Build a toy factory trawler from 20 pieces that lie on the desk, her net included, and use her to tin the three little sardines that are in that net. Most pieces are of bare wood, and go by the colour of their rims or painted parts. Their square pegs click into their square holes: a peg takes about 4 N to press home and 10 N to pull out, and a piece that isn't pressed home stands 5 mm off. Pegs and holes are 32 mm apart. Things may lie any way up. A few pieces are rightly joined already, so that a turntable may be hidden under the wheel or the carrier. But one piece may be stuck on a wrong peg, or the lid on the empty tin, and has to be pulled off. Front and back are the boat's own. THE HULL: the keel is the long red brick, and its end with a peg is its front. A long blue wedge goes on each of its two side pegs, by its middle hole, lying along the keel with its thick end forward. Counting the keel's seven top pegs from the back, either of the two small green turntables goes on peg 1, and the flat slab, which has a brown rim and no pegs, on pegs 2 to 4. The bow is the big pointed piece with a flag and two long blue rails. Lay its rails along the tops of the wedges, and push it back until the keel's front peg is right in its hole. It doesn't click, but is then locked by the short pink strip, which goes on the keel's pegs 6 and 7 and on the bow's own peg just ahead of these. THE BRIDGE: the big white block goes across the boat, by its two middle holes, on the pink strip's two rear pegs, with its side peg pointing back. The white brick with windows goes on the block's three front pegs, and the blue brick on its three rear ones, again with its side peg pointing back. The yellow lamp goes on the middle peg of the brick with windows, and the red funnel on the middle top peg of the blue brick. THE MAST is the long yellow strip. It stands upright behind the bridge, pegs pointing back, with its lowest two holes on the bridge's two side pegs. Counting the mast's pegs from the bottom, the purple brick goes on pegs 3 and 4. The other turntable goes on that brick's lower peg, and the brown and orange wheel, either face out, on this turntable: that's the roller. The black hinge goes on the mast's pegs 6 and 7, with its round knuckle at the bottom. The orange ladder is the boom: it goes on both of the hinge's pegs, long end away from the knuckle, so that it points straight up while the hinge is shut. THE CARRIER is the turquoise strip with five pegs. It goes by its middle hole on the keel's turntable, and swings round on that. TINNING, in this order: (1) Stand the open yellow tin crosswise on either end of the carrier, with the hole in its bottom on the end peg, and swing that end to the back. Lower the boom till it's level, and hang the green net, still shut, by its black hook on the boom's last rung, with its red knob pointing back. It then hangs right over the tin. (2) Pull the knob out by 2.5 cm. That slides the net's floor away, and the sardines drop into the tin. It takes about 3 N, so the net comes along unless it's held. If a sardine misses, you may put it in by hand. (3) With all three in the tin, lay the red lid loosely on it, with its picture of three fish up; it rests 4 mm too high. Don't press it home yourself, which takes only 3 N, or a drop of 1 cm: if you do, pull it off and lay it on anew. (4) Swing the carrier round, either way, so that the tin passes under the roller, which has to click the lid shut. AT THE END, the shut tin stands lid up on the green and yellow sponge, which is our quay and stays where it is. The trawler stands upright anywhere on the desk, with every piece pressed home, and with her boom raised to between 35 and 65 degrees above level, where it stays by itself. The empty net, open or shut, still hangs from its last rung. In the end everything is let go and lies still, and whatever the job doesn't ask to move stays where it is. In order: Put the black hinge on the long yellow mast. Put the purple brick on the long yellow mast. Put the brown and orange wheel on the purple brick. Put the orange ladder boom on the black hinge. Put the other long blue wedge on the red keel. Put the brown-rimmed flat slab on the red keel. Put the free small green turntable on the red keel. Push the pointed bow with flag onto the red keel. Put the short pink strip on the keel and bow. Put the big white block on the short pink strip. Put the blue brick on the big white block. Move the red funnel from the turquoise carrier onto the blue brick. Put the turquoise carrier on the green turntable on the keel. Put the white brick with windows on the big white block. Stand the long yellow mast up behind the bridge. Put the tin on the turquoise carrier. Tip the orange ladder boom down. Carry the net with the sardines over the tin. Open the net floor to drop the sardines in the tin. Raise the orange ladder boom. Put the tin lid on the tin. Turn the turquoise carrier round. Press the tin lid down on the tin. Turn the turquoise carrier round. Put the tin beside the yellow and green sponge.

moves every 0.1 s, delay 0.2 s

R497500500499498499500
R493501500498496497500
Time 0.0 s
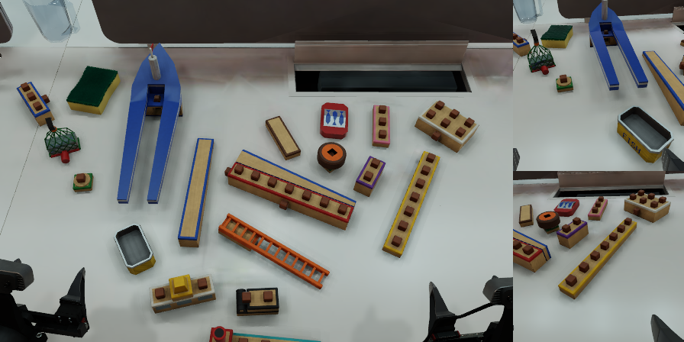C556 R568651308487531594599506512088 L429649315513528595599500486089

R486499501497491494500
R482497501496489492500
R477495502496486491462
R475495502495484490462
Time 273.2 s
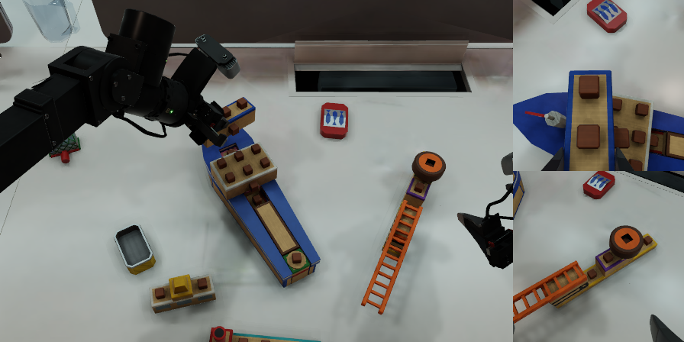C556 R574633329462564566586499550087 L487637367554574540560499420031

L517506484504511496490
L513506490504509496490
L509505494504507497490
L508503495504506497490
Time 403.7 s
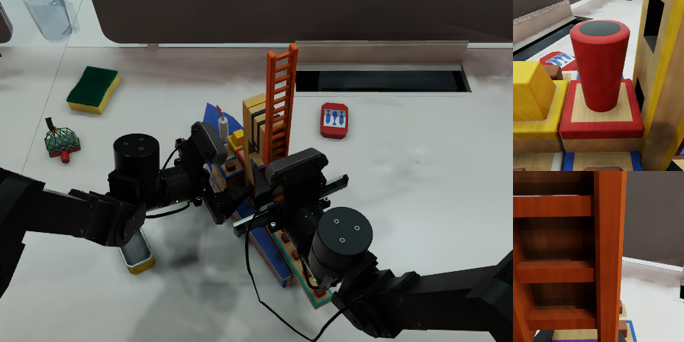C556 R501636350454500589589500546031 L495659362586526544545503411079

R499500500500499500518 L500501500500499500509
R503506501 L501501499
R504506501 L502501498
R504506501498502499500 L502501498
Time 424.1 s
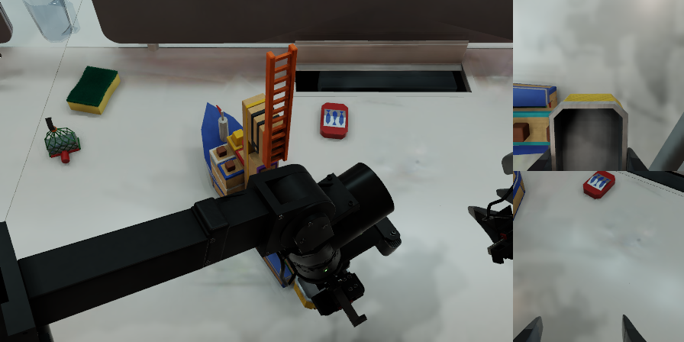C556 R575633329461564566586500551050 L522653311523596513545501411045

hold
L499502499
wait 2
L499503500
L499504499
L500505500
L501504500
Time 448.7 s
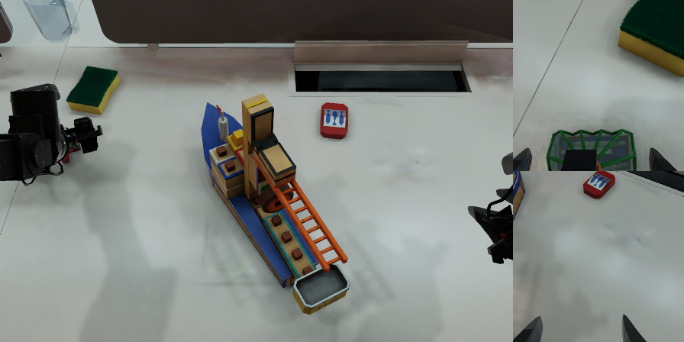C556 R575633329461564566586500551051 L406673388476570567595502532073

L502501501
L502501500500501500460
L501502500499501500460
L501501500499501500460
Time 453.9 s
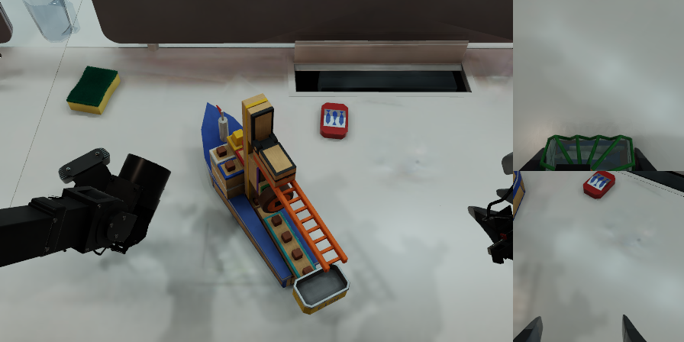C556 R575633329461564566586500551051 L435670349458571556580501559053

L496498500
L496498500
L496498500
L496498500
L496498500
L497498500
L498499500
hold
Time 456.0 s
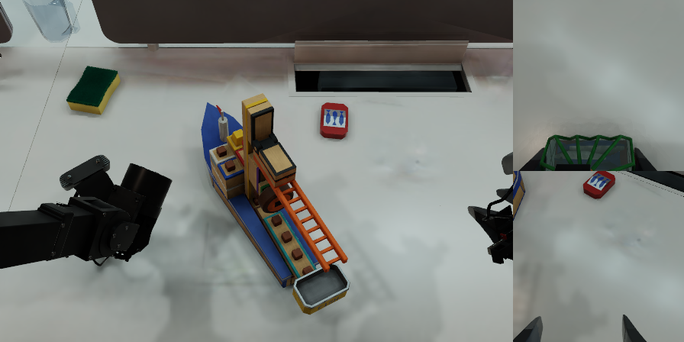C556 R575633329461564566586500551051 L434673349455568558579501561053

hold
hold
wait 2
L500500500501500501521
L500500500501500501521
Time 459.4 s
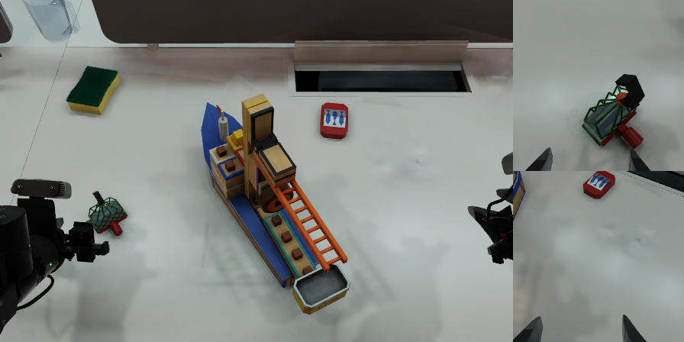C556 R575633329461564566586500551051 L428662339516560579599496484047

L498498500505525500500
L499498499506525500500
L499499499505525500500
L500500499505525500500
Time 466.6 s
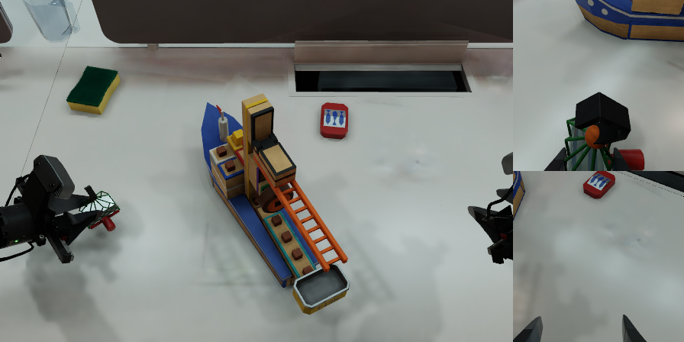C556 R575633329461564566586500551051 L435660343567550554561503421028

L524482465499504498490
L524486469498503498490
L515492481
L515494483
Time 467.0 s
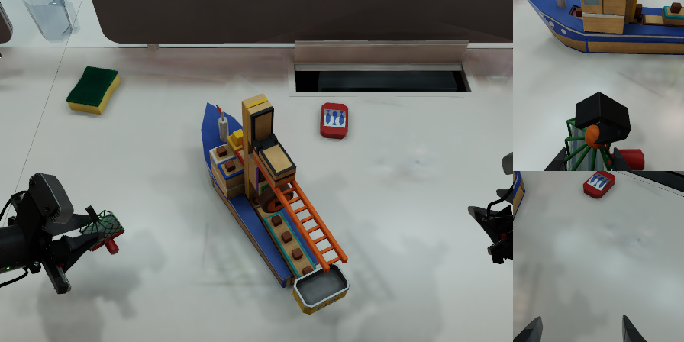C556 R575633329461564566586500551051 L444651328571549551557503418028

L520493479498501500490
L526488475
L516494484
L517495485
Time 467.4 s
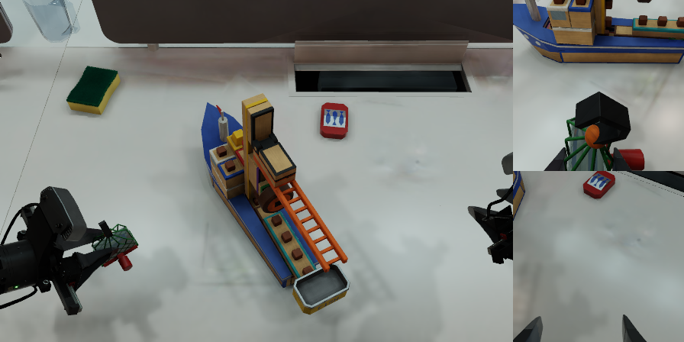C556 R575633329461564566586500551051 L451647321572549550555503417028

L523495482498500500490
L529491478499501499490
L517496487
L518496488498499500490
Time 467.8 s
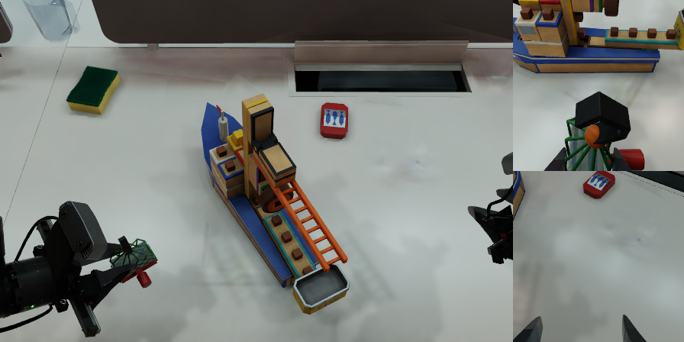C556 R575633329461564566586500551051 L459645315572549548554503416028

L524495485498500500490
L530492481
L518496490
L519495493500499500490
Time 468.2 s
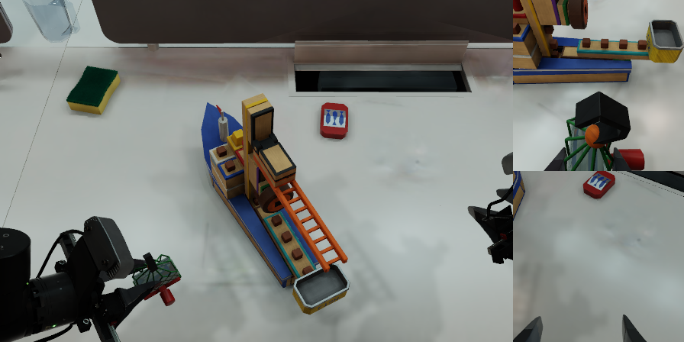C556 R575633329461564566586500551051 L469642306574550545551502414028

L526493490
L534490487501501499490
L521490495502498498490
L522491497502498498490
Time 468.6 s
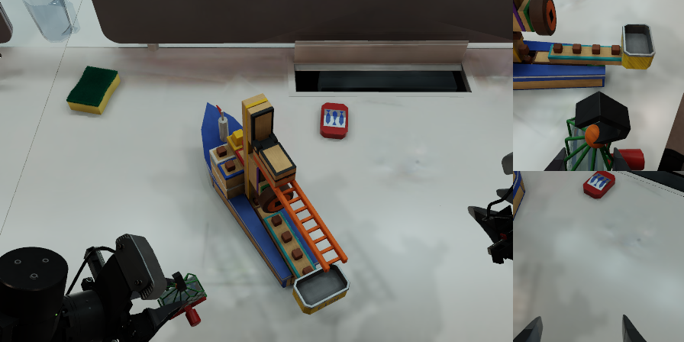C556 R575633329461564566586500551051 L477642301574552543550501413028

L529490494
L537488491501500498490
L524490497501499497490
L524491499501499497490
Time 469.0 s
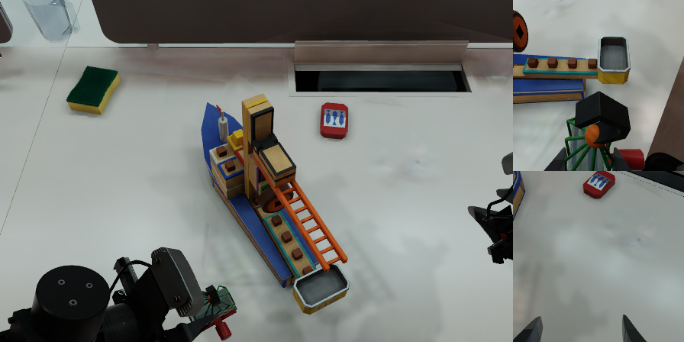C556 R575633329461564566586500551051 L489640296574552542548502412028

L531492497
L540490494502500498490
L526491499502499497490
L526493502501499497490
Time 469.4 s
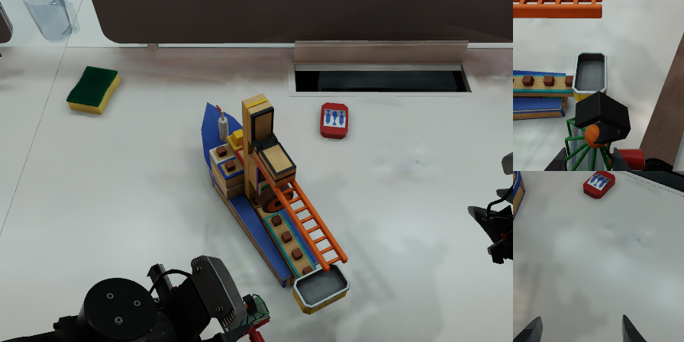C556 R575633329461564566586500551051 L500639293575552541547502412028

L533494503501500498490
L541494501
L527493502502500497490
L526496508501500497490
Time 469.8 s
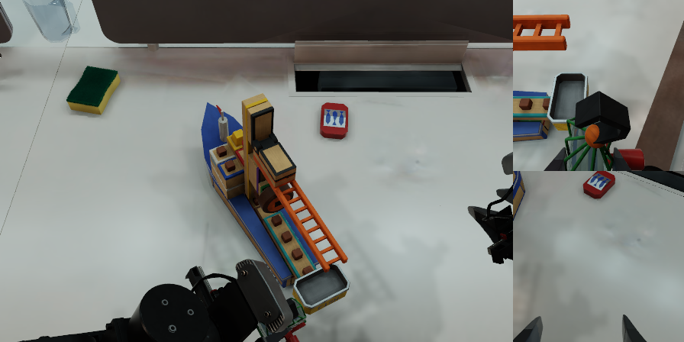C556 R575633329461564566586500551051 L511639293575552540546502411028

L530498512
L533498512
L523497508501501497490
L516497511501501497490
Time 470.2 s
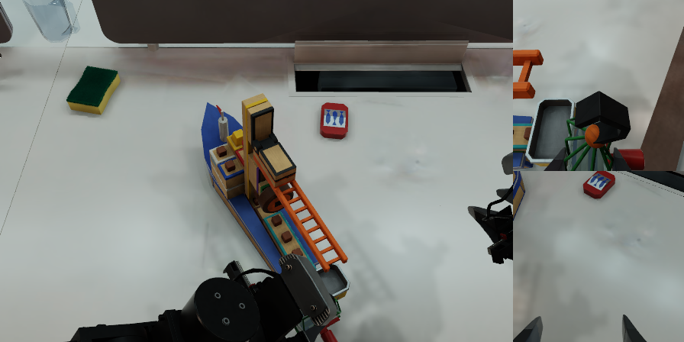C556 R575633329461564566586500551051 L520640296575552540545502411028

L512498514502501497490
L511499515502501497490
L510498512502501497490
L507496507502501497490
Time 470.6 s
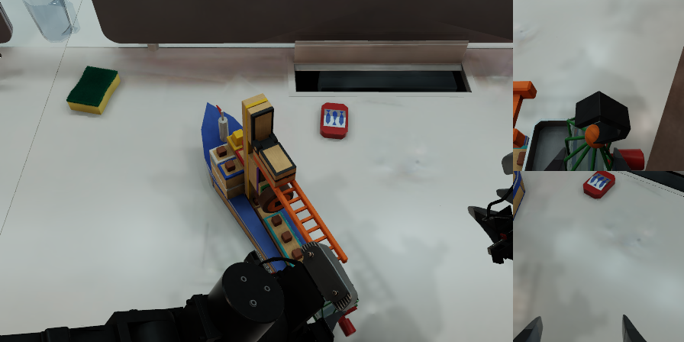C556 R575633329461564566586500551051 L524642300576551539545502411028

L504496506
L502497506
L500500508
L499501507
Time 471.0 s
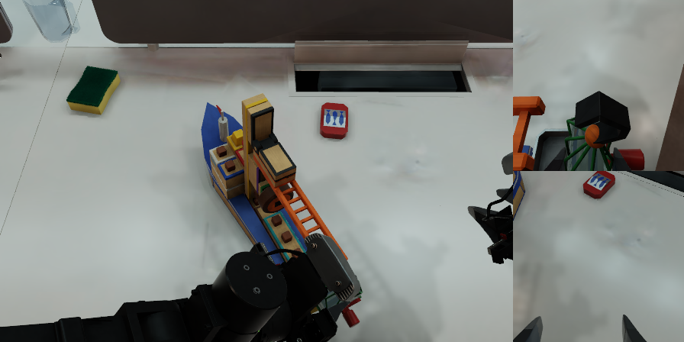C556 R575633329461564566586500551051 L525642302577550539545502410028

L499501504500500500490
L500501500
hold
hold
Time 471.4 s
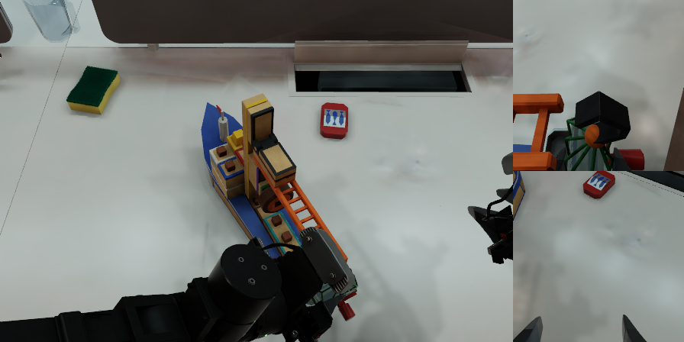C556 R575633329461564566586500551051 L524642304577550540545502411028

hold
L501499500
L501499500
L502498500
L502498500
L502498500
L501498500
L501498500
L502498500
L502498501
L501498501
L501497501
L501497501
L501498501
L502498501
L501498501
L501498501
L501498501
L501497501
L502498501
L501498501
L501498501
L501498501
R496501497498500501500 L500500502499500499490
R493501494496500503500 L500501503498500498490
R487503488493499506477 L499502504497500497490
R483503483490499508477 L500502504497500497490
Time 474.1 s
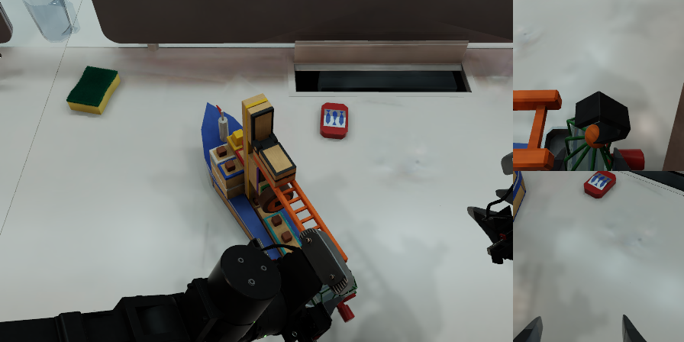C556 R574634329461565565586501551051 L524643304577550539544501410028

R477502478487498511486 L499501505497500497490
R473502474485497513500 L499500506498500498490
R470503472484497514500 L497500508
R470504471483497514500 L496500510
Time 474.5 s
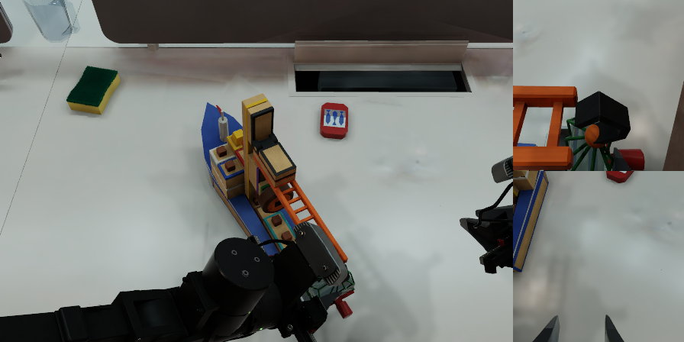C556 R568635323453568556585516551029 L523643306579549537545497411028

R469504472483498514500 L497504508
R468505471483498514500 L499507505
R467507472483498514500 L500508502
R467508472483498513500 L501506501
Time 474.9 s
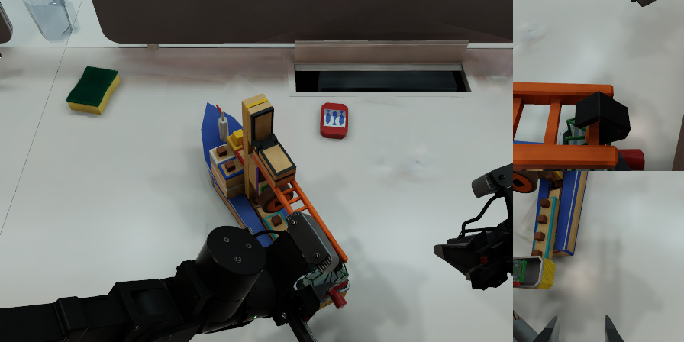C556 R557637313440569540578539549028 L522644309579549537545496411028

R478505482488499509500 L501503501
R478505484490499509500
R475507484490499509500
R476506486490499508500
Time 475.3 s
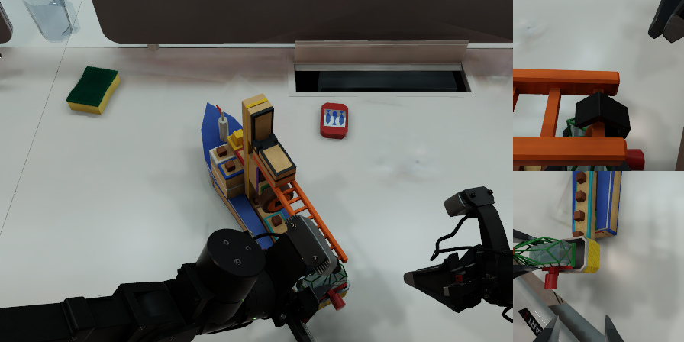C556 R547640305431567527571557542028 L522646309579549537545495411028

R480504492493499507500
R482504494495499506500
R484504494496500505500
R487503496497500504500
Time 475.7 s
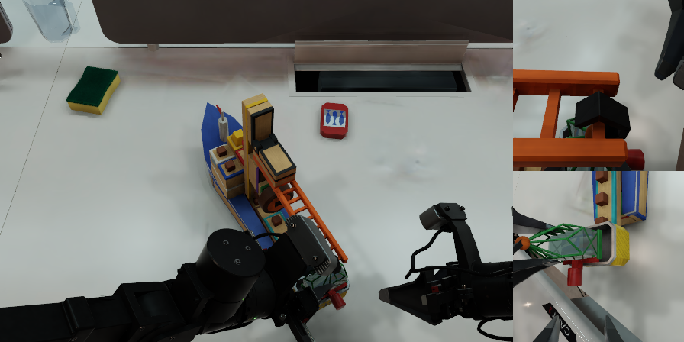C556 R539642301425563519565566537028 L522646309579549537545496411028

R490501497498500504500
R492502499498500503500
R492503499
R492504500
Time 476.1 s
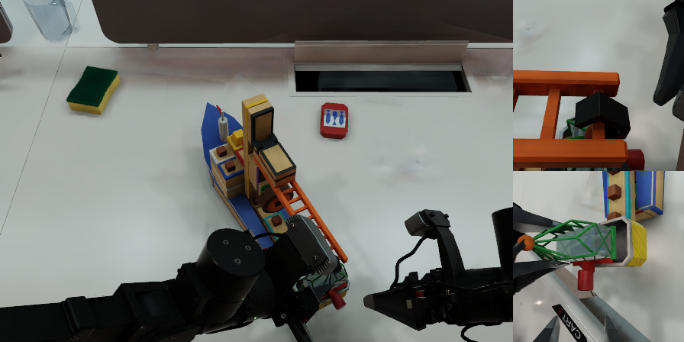C556 R535644300422561517563570534028 L522646309579549537545496411028

R494504500
R498503501
R501503502500500498500
R502503501
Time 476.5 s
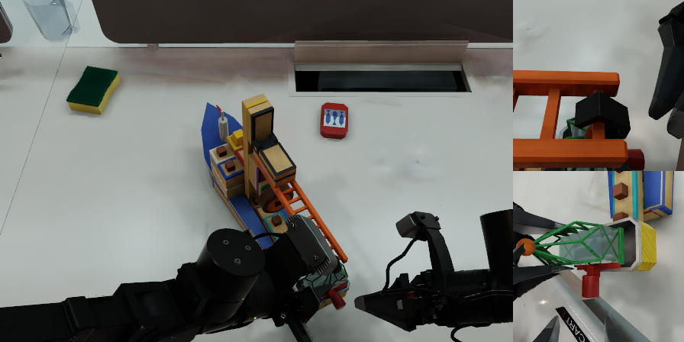C556 R533645300421559517561572534028 L522646309579549537545496411028

hold
hold
hold
R495504501
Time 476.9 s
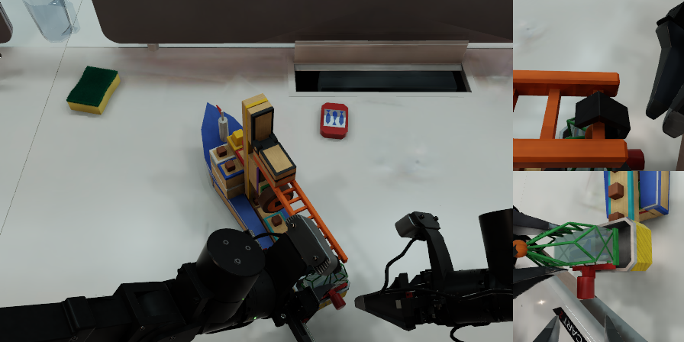C556 R533646300422560517562571534028 L522646309579549537545496411028

R490508503500499500500
R487511504501499501500
R488511504
R490508504
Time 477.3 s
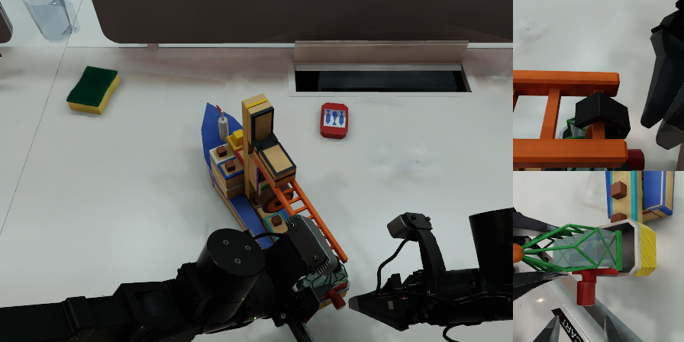C556 R531647300422561515562571535028 L522646309579549537545496411028

R492506504
R493506503501501499500
R494506502
R495506502
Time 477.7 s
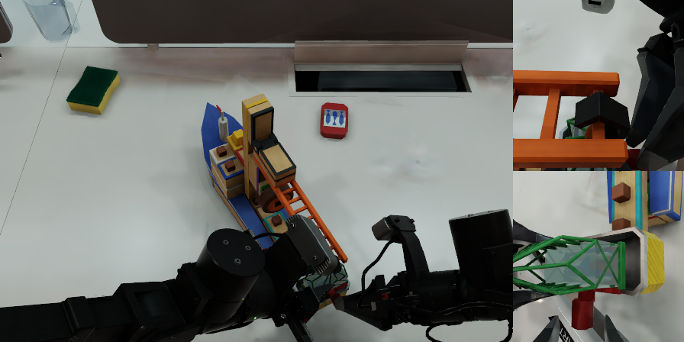C556 R527650301422560516561570536028 L522646309579549537545496411028

R495505502
R495505502
R497502501
R499499500
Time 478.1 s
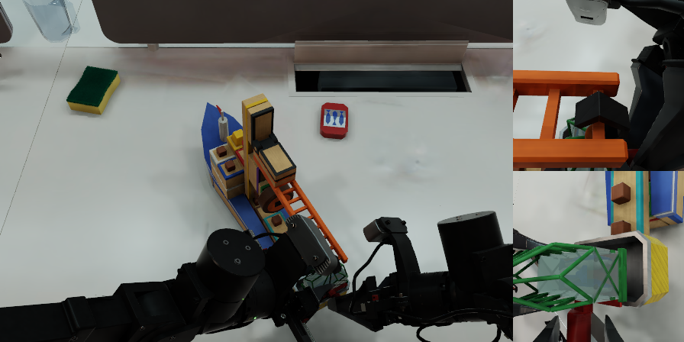C556 R525652302422561516562570536028 L522646309579549537545496411028

R499499500500500501471
R499499500500500501471
R500500500500500500485
R500500500500500500487
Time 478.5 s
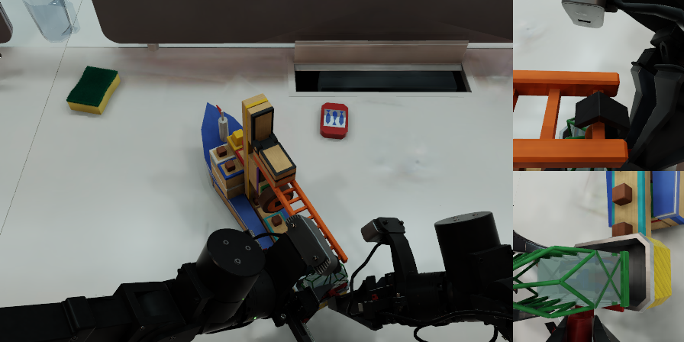C556 R525652302422561516562570536014 L522646309579549537545496411028

R500500500500500500487
R500500500500500500487
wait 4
R500501499 L499499502501499500490
R500501498499500500490 L498498504502499499490
R501502496498500500490 L497498506502498500490
R501503494497500500490 L496498508503497500490
R501503493497499500490 L496498508503497500490
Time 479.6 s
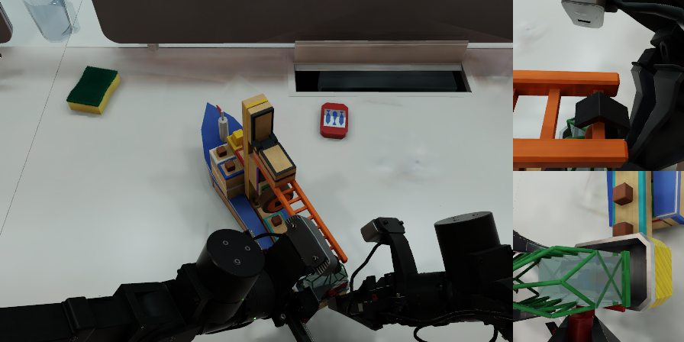C556 R525652302422561516562570535013 L522646309579548537545496411028

R502503491497499500490 L496498509503496500490
R503503489497499500490 L496498508503496501490
R504503487497499500490 L496498508503496501490
R504503487497499500490 L496498508502496501490
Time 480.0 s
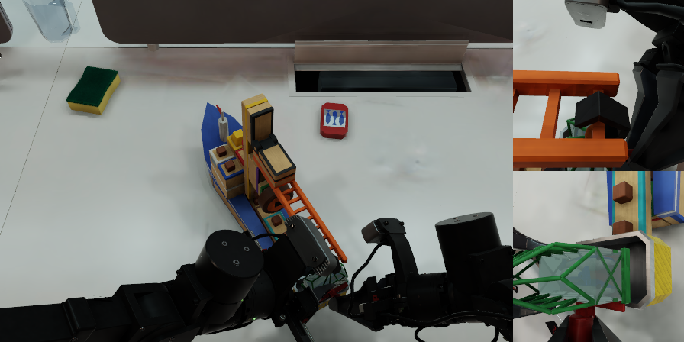C556 R525652301422561516562570535013 L522646309579548537545496411028

R504503487497499500490 L496498508502496501490
R504504487497499500490 L496498508502496501490
R504504487497499500490 L496498508503496501490
R504504487497499500490 L495498509503496501490
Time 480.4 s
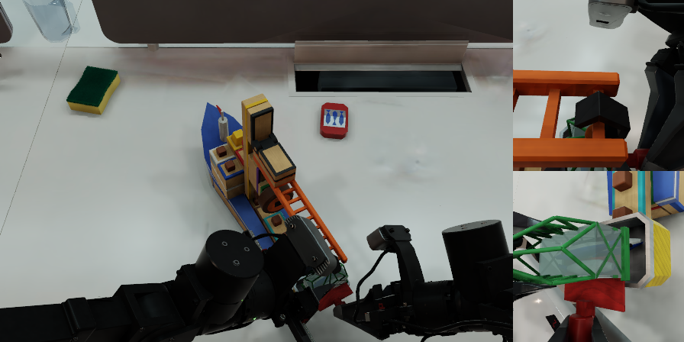C556 R526652299422561516562570535013 L522646309579548537545496411028

R503504487496499500490 L495498510503496501490
R502504488496499500490 L494498511503495501490
R502505489495499500490 L493498513503494501490
R501505491495499500490 L493498513503494501490
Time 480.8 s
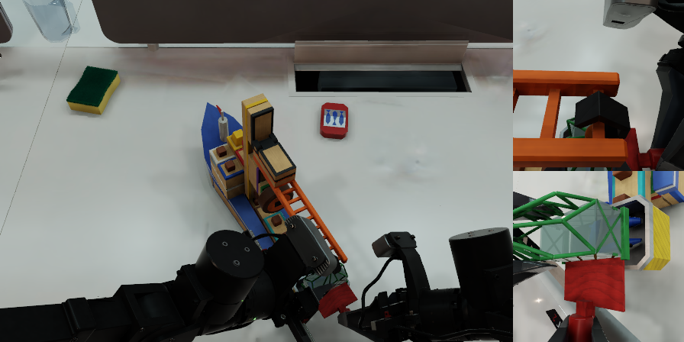C556 R527652297422561516562570536013 L522646309579548538545496411028

R501505490495499500490 L493498512503494501490
R501504492496499500490 L495498510503496501490
R500503494497500500490 L497498507502497500490
R500502495498499500490 L498498505502498500490
R500502497499500500490 L499498502501500500490
R500501499500500500490 L500499499500501500490
R500501500 L501499499
R501501499500500500515
R501501499500500500515
R500501499500500500512
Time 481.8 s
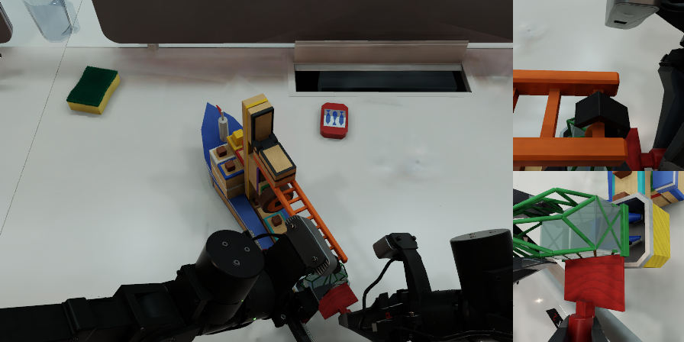C556 R528652296422561516562570535014 L522646309579548538545496411028

hold
hold
hold
hold
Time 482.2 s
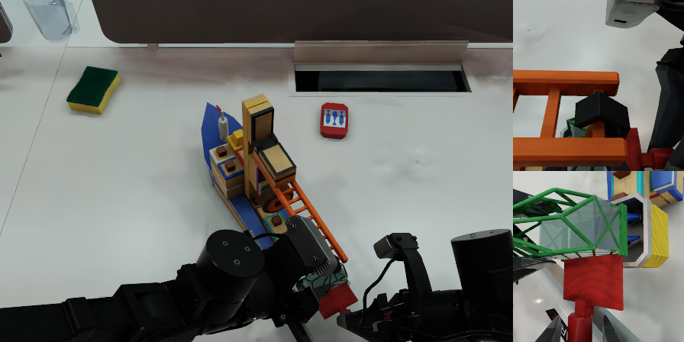C556 R528652296422561516562570535026 L522646309579548538545496411028

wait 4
L500499500500501499518
L500499500500501499518
L501499499500501499516
L503497497
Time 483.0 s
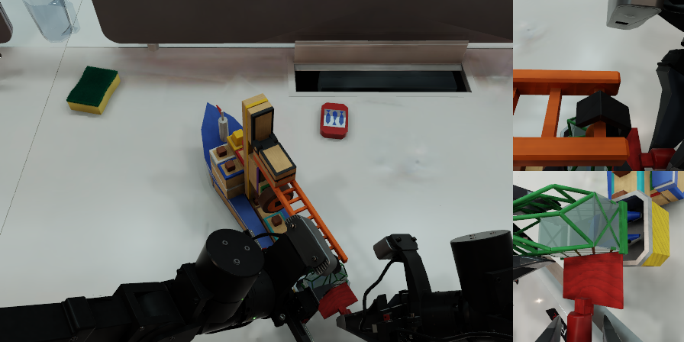C556 R528653296422561516562570535026 L522647309579549538545496411036

L503497497
L503497497
L503496497
L503496498
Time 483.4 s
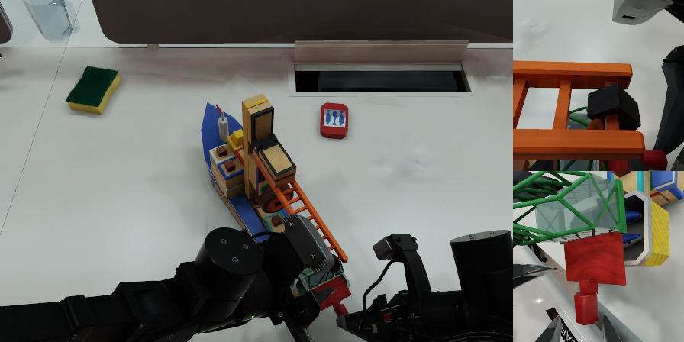C556 R528653296422561516562570535026 L521647310578549538545496411045

L503496498
L503496498
L504496497
L504496497
L503496498
L503496497
L503496497
L503496498
L504495498
L504495498
L504495498
L504495498
L504495498
L503495498
L502497499
L501498500
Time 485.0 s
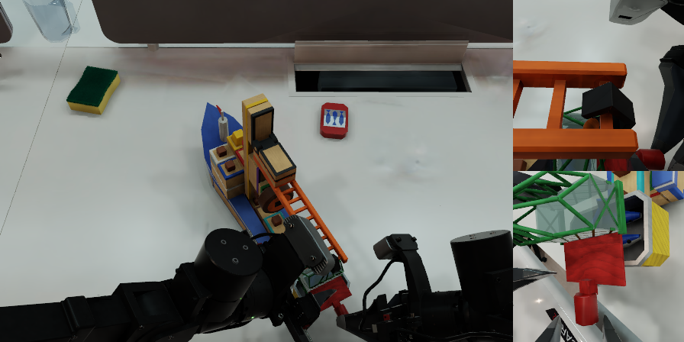C556 R528653296422561516562570535026 L522647309579549537544496410045

L501498500
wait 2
R505496499 L495495497501499500500
R511492498 L489492495
R520484497501499500500 L478489492502499502500
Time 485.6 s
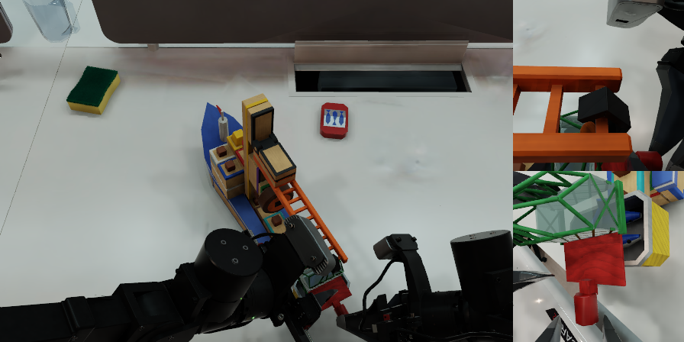C556 R528652296422561516562570535026 L522646309580548537544496410045

R527478497502499499500 L471489491503500503500
R519484495 L478494494503500503500
R519488501504498497500 L485498499506501504479
R524487510508499494500 L486501501511502505479
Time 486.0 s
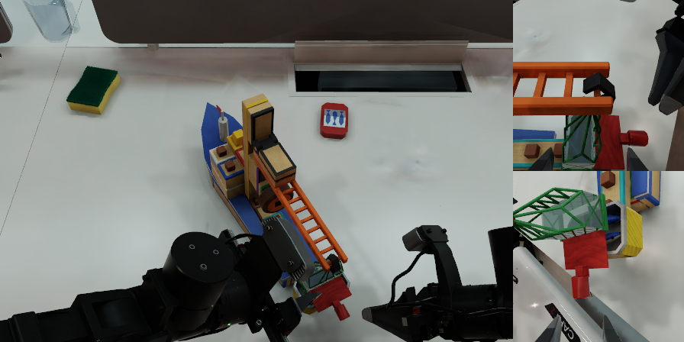C556 R537646297424562520565568535026 L514639306580545538543500410045

R526485514510500493500 L485498503513502505487
R527489515511500491500 L486497505515502505500
R528491519512500490500 L487496507517503504500
R522493516510500492500 L490498506514502504500
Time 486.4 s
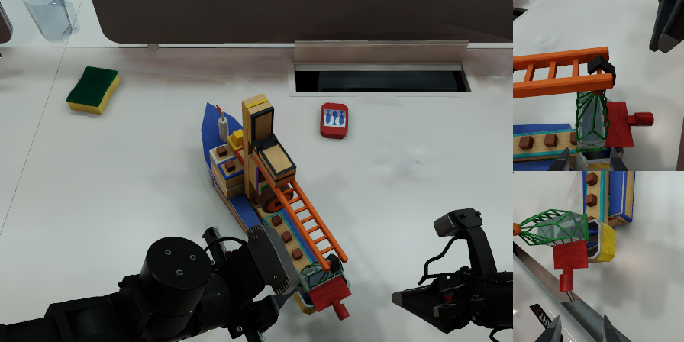C556 R545642301429565527569559541026 L510639306580544541540512409025

R521493518510500492500 L491497506515502504500
R524492522512501490500 L489496507517503504500
R519493518510501492500 L491498507514502503500
R520493520511501491500 L492497507514503504500
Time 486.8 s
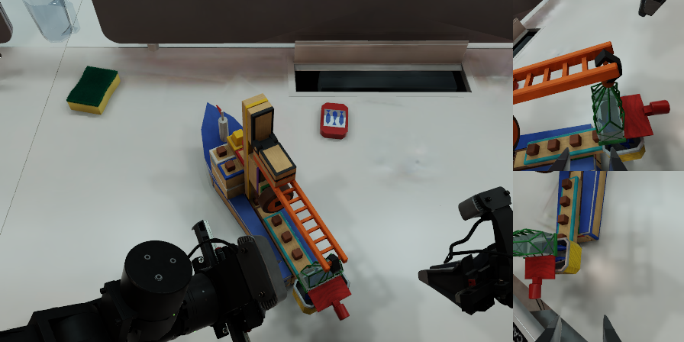C556 R555639309438569538577543547026 L506637307580539546534533412024

R523493524513501490500 L492497507517504504500
R519494520511501492500 L494498505513503503500
R519494521511501491500 L494498505514503503500
R522493525513502490500 L493496506517504504500
